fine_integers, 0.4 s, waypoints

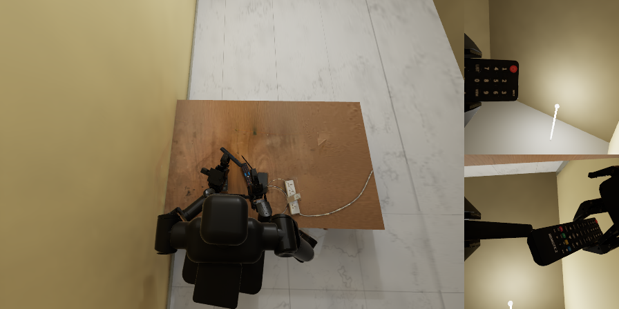R 353 -151 263, 97 17 15, -14 -9 99, 19. L 448 14 293, 87 -31 39, -31 27 91, 44. Camera 66 -30 1509, 30 1 -95, 2 -100 -1
35302,-15093,26296,10678,11846,14672,1943,44770,1427,29310,9401,7795,9458,4446

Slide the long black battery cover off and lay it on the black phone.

33733,-16849,22663,13997,10221,15274,724,44698,645,28728,10108,7309,8684,2470
